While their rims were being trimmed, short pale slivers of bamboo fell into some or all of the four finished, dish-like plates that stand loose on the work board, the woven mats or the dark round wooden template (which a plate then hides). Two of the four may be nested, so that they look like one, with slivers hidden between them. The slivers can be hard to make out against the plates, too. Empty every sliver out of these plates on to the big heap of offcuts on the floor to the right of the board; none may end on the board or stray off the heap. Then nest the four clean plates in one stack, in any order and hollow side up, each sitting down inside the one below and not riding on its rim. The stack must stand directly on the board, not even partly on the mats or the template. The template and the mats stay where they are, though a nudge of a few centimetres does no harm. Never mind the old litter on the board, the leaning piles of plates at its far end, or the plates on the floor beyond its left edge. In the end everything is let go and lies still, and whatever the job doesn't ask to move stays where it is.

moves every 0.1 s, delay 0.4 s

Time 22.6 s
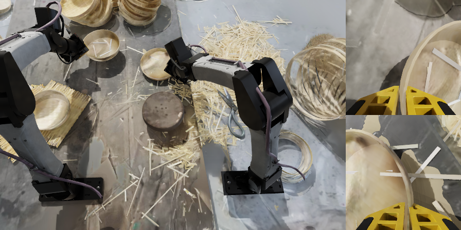C567 R511667373484582555583541462002 L415658389512582556580459543004

R500496503
R500496502
R497483507504501502500
R494469511506500504500
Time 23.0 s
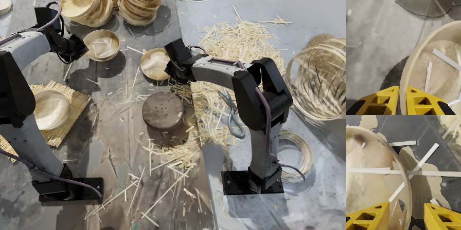C567 R511668373485582555583540462032 L415658389512582556580459543004

R499451507506500504508 L514488485500502500500
R504432503505500503508 L528476470499503500500
R512431499506501504507 L535471462499504500500
R518440498507501505500 L537471465500504500500
R526458491504501502500 L532481466
R527481489 L521496472496500499500
R530489488 L520499472495500499500
R534488485 L522498470495501499500
